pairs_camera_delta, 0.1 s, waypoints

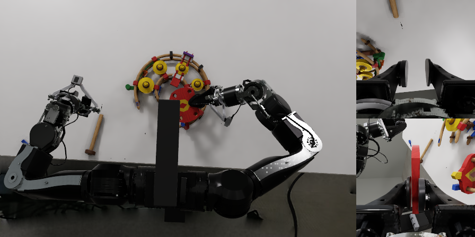R 45 -48 1357, -89 25 38, 37 -10 92, 10. L -311 -70 1439, 11 -30 95, -96 -29 2, 31. Camera 1560, 0 -15 -99

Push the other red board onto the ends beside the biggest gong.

R: position x=+1 y=+0 z=+0 rotation rx=-0.2 ry=-0.3 rz=+0.2 grip=-10 | L: position x=+0 y=-1 z=+0 rotation rx=+0.0 ry=+0.3 rz=-0.2 grip=+1
